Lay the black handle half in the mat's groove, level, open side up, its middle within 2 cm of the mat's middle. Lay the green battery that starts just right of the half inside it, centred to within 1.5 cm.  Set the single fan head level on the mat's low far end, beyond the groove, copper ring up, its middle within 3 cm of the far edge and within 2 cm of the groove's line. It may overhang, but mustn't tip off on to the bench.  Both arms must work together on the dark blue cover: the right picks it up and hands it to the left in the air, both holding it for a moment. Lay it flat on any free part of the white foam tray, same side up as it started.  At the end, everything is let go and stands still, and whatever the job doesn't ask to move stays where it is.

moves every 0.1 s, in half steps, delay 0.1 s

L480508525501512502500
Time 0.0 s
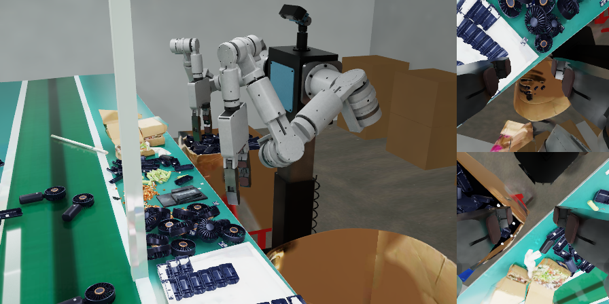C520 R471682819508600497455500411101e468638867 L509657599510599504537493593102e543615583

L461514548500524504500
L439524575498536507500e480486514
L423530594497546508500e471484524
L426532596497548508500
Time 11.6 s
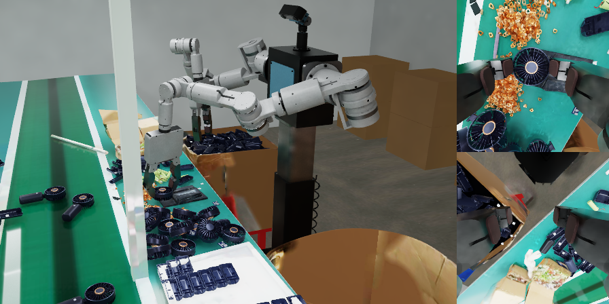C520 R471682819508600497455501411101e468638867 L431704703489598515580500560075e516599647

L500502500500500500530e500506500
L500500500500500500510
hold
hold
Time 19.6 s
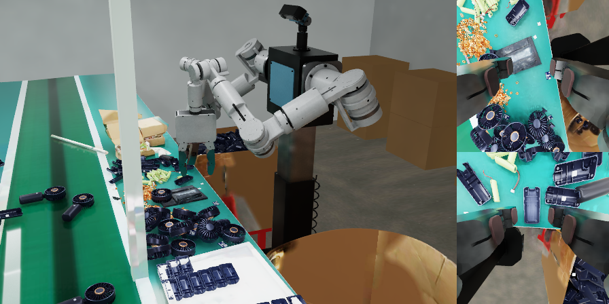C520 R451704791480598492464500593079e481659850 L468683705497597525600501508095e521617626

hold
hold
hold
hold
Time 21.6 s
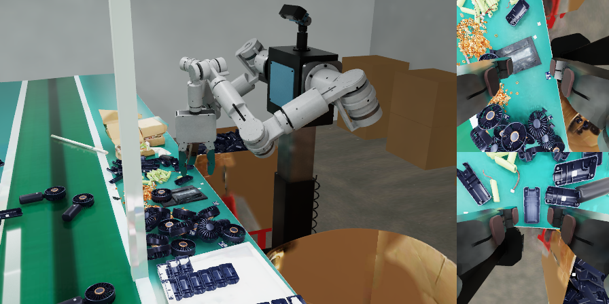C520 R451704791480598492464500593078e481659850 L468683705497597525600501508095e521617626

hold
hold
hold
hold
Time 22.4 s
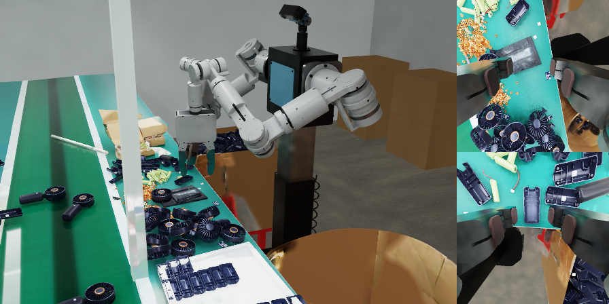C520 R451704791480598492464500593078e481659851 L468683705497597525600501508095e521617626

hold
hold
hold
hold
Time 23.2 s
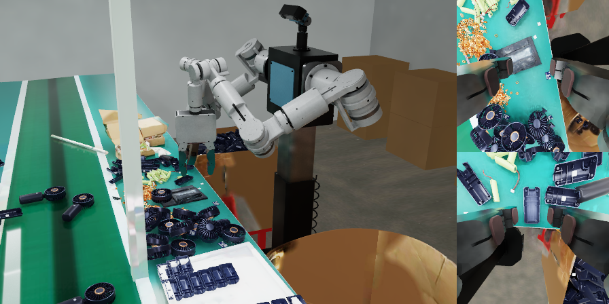C520 R451704791480598492464500593076e481659851 L468683705497597525600501508095e521617626

hold
hold
hold
hold
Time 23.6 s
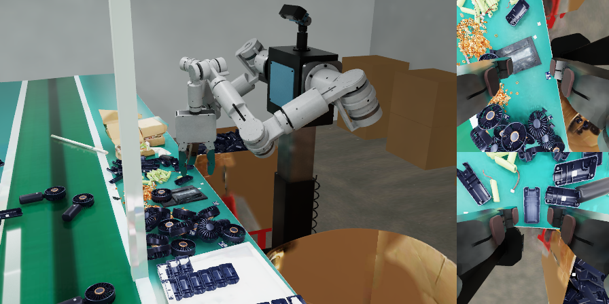C520 R451704791480598492464500593076e481659851 L468683705497597525600501508095e521617626

hold
hold
hold
hold
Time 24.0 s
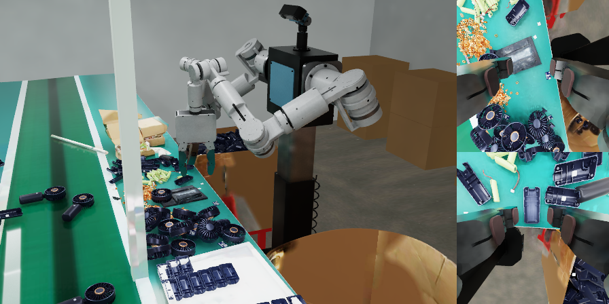C520 R451704791480598492464500593077e481659851 L468683705497597525600501508095e521617626

R504516499
R506534498
R505538502
R503536503e510500532
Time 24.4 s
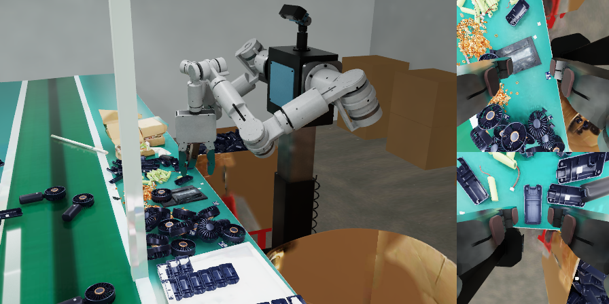C520 R452708791480598492463500593078e483660854 L468683705497597525600501508095e521617626

R501524502e505498524
R500512504
R500506500500500500483
R500504500500500500481
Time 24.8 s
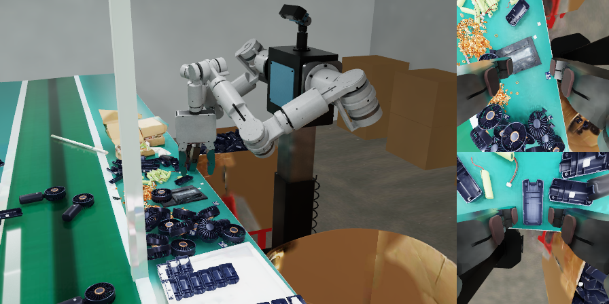C520 R452713791480598492463500593070e485660858 L468683705497597525600501508095e521617626

R501502502500500500484
R501502502500500500487
R500502500500500500505
hold
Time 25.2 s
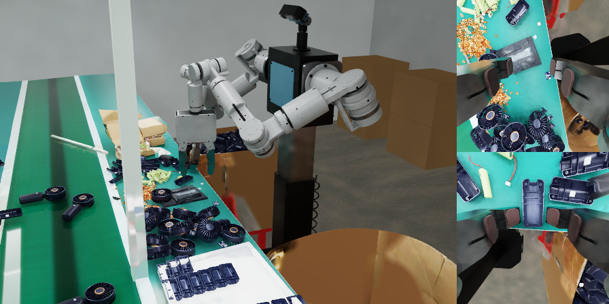C520 R452713791480598492463500593037e485661859 L468683705497597525600501508095e521617626

R500500500500500500507
R500500500501500502506
R500500500500500500505
hold
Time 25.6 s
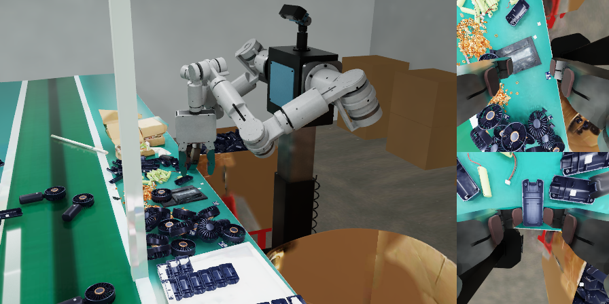C520 R452714791480598492463500593041e485660859 L468683705497597525600501508095e521617626

hold
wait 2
R500472500
R501444497
R501432465501490502500
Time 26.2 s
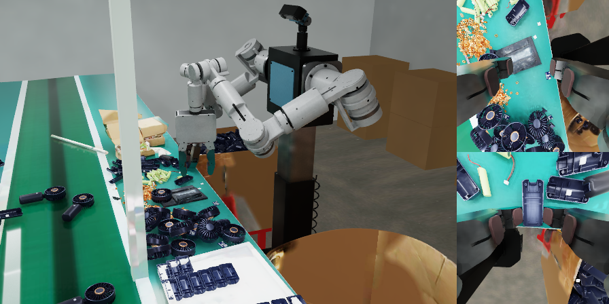C520 R453710792481598493464499593042e482658856 L468683705497597525600501508095e521617626

R507430435502478499500
R514456398501464497500
R520484374501456497500
R525492370501452497500
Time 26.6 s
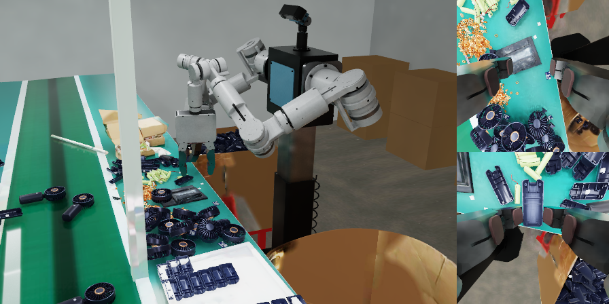C520 R455699776483598490446499584042e472652839 L468683705497597525600501508095e521617626

R525492372501452497500
R523492373502448499500
R525492372502442499500
R526490374499436498500e505478414
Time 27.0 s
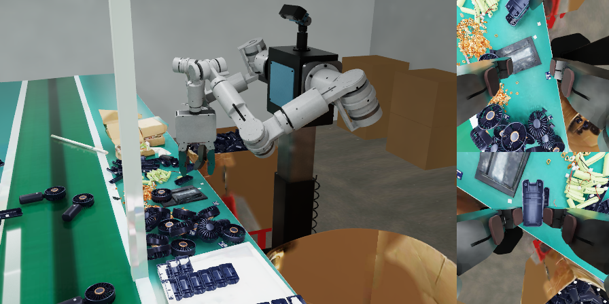C520 R460698748489598486417499556042e468646821 L468683705497597525600501508095e521617626

R525488377497430499500e512480416
R525488394496436500500
R519486411494442500500
R512490442496460501500e512490459
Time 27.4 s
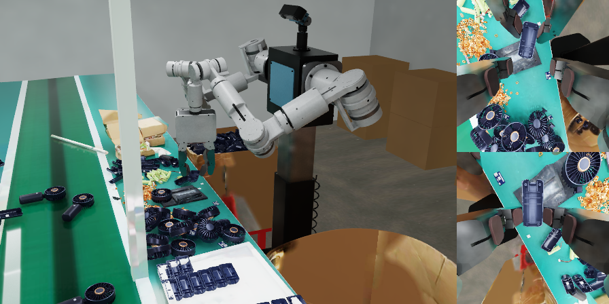C520 R465695723499598479400500508042e469641806 L468683705497597525600501508095e521617626

R505494468498478501500e522506463
R508498482497488499500
R504500494
hold
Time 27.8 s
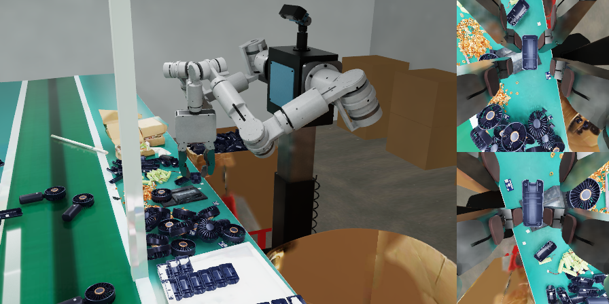C520 R466694716501598478400500492042e471640800 L468683705497597525600501508095e521617626

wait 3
L498518507502504499500
L496538512
L498544507
L501542502
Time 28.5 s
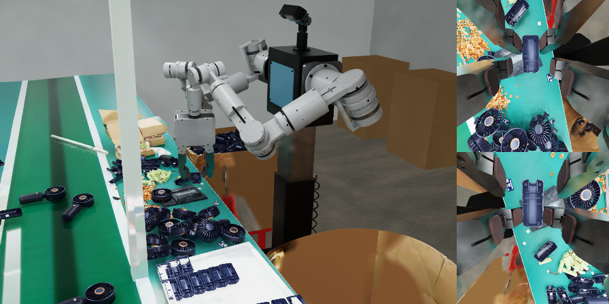C520 R467694716501598478400500492042e471640800 L468687706497596526600501507095e521619627

L503528501
L502516499
L500506500500502500460
L500502500500502500460e502506510
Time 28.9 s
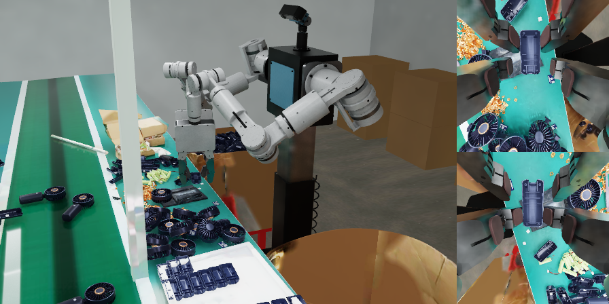C520 R467694716502598478400500492042e471640800 L468693706498596526600501506077e523622627

L500500500500500500484e501506508
L501500504500500500490
L500500500500500500505
hold
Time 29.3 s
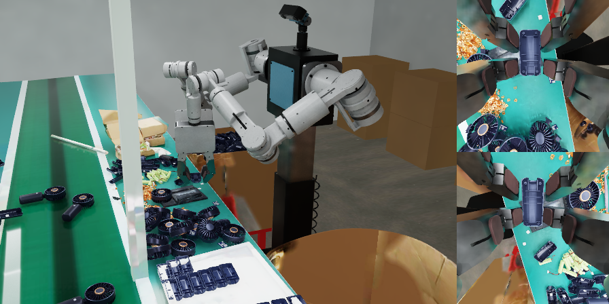C520 R466694716502597477400500492042e471640800 L468694706498597526600501506041e523623627

hold
hold
hold
hold
